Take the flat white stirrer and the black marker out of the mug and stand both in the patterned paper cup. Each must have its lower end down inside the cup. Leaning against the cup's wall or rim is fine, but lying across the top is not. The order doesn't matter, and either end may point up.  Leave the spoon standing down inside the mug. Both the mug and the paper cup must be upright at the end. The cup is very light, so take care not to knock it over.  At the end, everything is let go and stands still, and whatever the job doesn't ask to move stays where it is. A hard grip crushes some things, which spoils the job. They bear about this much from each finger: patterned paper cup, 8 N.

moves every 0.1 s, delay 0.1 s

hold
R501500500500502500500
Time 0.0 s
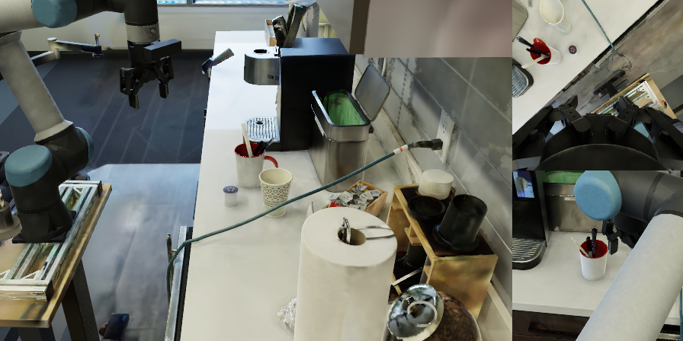C530 R434624540498600501437500423085

R503501500499503500500
R505502500499506500500
R507502501498507500500
R509503501498509501500
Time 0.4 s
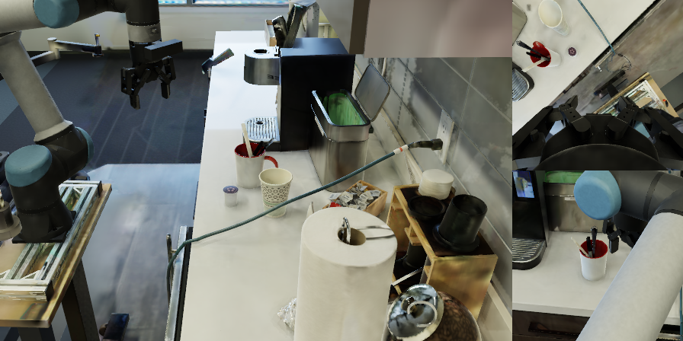C530 R435624540499600500432499427085

R511503501497511501500
R512504501497513500500
R514504502496514499500
R515505503496515499500
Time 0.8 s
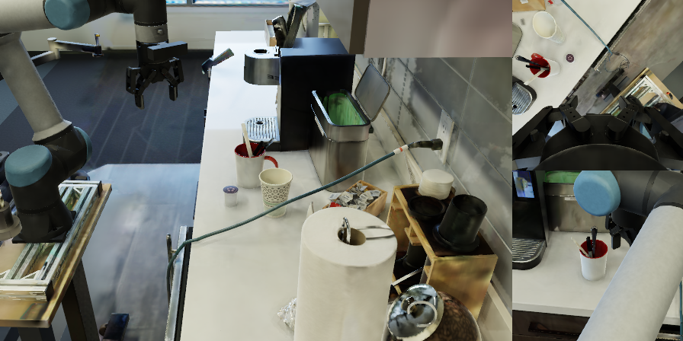C530 R440625540499600496422497438085

R517506504496517500500
R517506504496518499500
R519507505495519499500
R520507506495520498500
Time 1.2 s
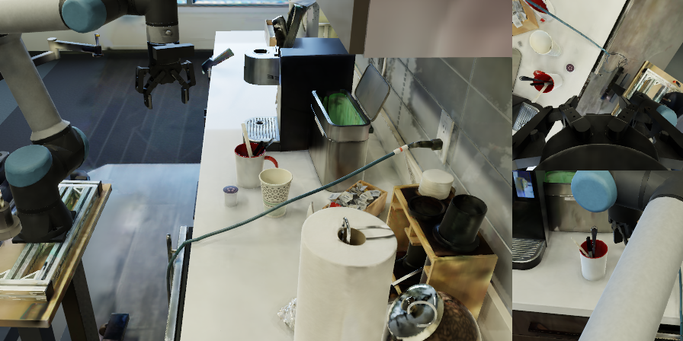C530 R446627541499600491410495456085

R522508508495521497500
R522508510495521496500
R523509511494522496500
R523509512494523495500
